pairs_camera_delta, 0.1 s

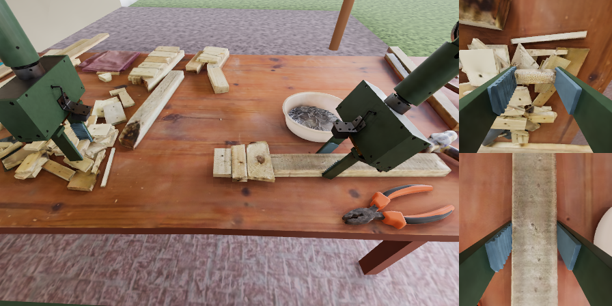R 201 21 451, -43 63 65, 0 -72 70, 48. L -304 -15 442, 0 71 71, 9 70 -71, 48. Base. Head 2 45. Camera 351, 0 -70 -71

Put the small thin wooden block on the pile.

R: position x=+2 y=+3 z=+1 rotation rx=-0.2 ry=+0.1 rz=-0.3 grip=-45 | L: position x=+1 y=+4 z=+4 rotation rx=+0.1 ry=+0.1 rz=+0.0 grip=-44
